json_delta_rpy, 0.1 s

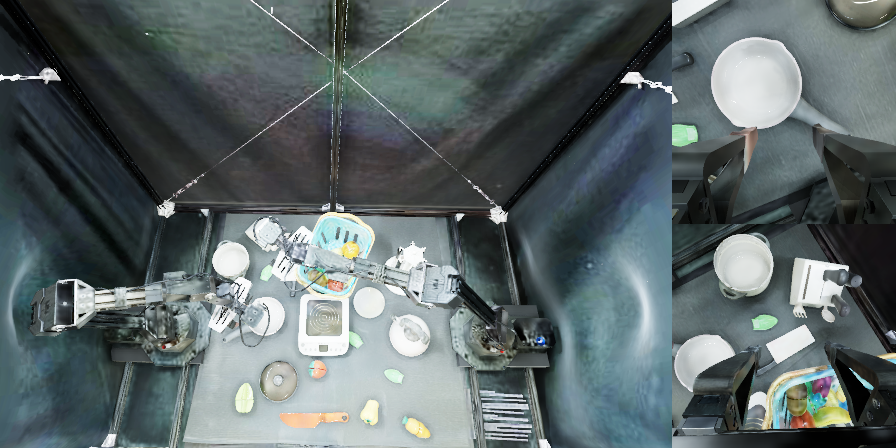R 199 147 189, 37 46 -81, 85 -52 10, 65. L 34 257 119, -9 -22 -97, -89 45 -2, 45. Camera -211 11 1255, 43 -2 -90, 1 -100 2

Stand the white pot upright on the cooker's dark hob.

{"left": {"position": {"x": 5.9, "y": 3.5, "z": 0.1}, "rotation": {"roll": 0.3, "pitch": -0.2, "yaw": 0.4}, "grip": 0.71}}
